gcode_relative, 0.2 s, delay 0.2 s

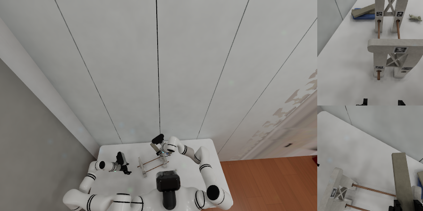R 372 24 239, 28 23 -93, 55 -83 -4, 29. L 297 288 146, 20 -36 -91, -94 -33 -8, 61. Camera -101 45 1355, 66 -3 -75, -8 -100 -2

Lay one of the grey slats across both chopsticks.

T1 G91 G1 X-15.0 Y13.1 Z-21.0 A-0.5 B0.2 C-2.5 S0.0
T2 G91 G1 X0.0 Y0.0 Z0.0 A0.0 B0.0 C0.0 S61.5
